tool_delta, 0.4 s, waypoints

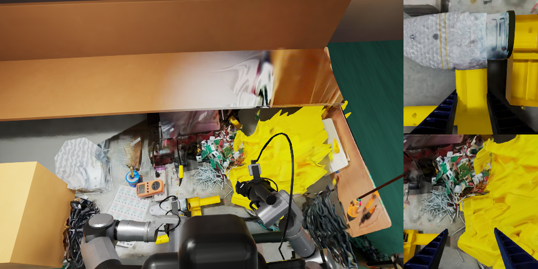R 193 1056 370, -18 74 65, 98 8 18, 74. L -95 1222 221, -6 94 33, 98 0 19, 45. Camera 1241, 0 87 49, 100 0 0

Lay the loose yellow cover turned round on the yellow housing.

R500500500500500500499 L481501478500499500486
